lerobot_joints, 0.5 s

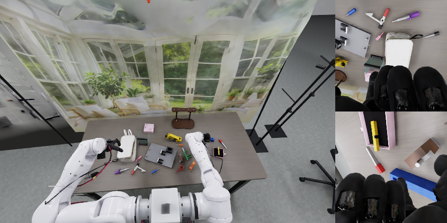R joints -59 -75 68 -68 -111 25 75, 516 -363 87, -22 -15 -96, -55 83 0, 60, tips -39 -113 210, -23 -186 206, -10 -118 108, 4 -116 107, 15 -113 96. L joints 106 -9 -121 -123 1 32 -72, 353 307 347, -25 -60 -76, 76 36 -54, 74, tips -49 114 200, -29 199 196, -8 128 111, 4 125 96, 20 119 86. Camera -103 -8 1268, 65 -3 -76, -5 -100 -1
{"right_j1.pos": -59.3, "right_j2.pos": -75.4, "right_j3.pos": 67.7, "right_j4.pos": -67.6, "right_j5.pos": -111.5, "right_j6.pos": 25.1, "right_j7.pos": 75.0, "right_grip.pos": 62, "right_thumb_x.pos": -39.0, "right_thumb_y.pos": -113.5, "right_thumb_z.pos": 209.8, "right_index_x.pos": -22.8, "right_index_y.pos": -185.8, "right_index_z.pos": 206.4, "right_middle_x.pos": -9.7, "right_middle_y.pos": -117.6, "right_middle_z.pos": 108.1, "right_ring_x.pos": 4.2, "right_ring_y.pos": -115.5, "right_ring_z.pos": 106.5, "right_little_x.pos": 15.1, "right_little_y.pos": -112.8, "right_little_z.pos": 96.4, "left_j1.pos": 105.6, "left_j2.pos": -8.7, "left_j3.pos": -120.8, "left_j4.pos": -122.7, "left_j5.pos": 1.1, "left_j6.pos": 31.9, "left_j7.pos": -71.6, "left_grip.pos": 80, "left_thumb_x.pos": -49.3, "left_thumb_y.pos": 113.8, "left_thumb_z.pos": 199.7, "left_index_x.pos": -28.6, "left_index_y.pos": 199.0, "left_index_z.pos": 196.1, "left_middle_x.pos": -8.0, "left_middle_y.pos": 128.5, "left_middle_z.pos": 111.1, "left_ring_x.pos": 4.3, "left_ring_y.pos": 124.9, "left_ring_z.pos": 96.3, "left_little_x.pos": 20.3, "left_little_y.pos": 118.7, "left_little_z.pos": 86.2}

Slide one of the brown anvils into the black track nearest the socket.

{"right_j1.pos": -59.6, "right_j2.pos": -75.8, "right_j3.pos": 67.7, "right_j4.pos": -66.4, "right_j5.pos": -111.4, "right_j6.pos": 25.8, "right_j7.pos": 73.6, "right_grip.pos": 62, "right_thumb_x.pos": -39.0, "right_thumb_y.pos": -113.4, "right_thumb_z.pos": 209.8, "right_index_x.pos": -22.8, "right_index_y.pos": -185.8, "right_index_z.pos": 206.4, "right_middle_x.pos": -9.7, "right_middle_y.pos": -117.6, "right_middle_z.pos": 108.1, "right_ring_x.pos": 4.2, "right_ring_y.pos": -115.5, "right_ring_z.pos": 106.5, "right_little_x.pos": 15.1, "right_little_y.pos": -112.8, "right_little_z.pos": 96.4, "left_j1.pos": 105.6, "left_j2.pos": -8.7, "left_j3.pos": -120.8, "left_j4.pos": -122.7, "left_j5.pos": 1.1, "left_j6.pos": 31.9, "left_j7.pos": -71.6, "left_grip.pos": 81, "left_thumb_x.pos": -49.3, "left_thumb_y.pos": 113.7, "left_thumb_z.pos": 199.7, "left_index_x.pos": -28.6, "left_index_y.pos": 198.9, "left_index_z.pos": 196.1, "left_middle_x.pos": -8.0, "left_middle_y.pos": 128.5, "left_middle_z.pos": 111.1, "left_ring_x.pos": 4.3, "left_ring_y.pos": 124.9, "left_ring_z.pos": 96.3, "left_little_x.pos": 20.3, "left_little_y.pos": 118.7, "left_little_z.pos": 86.2}
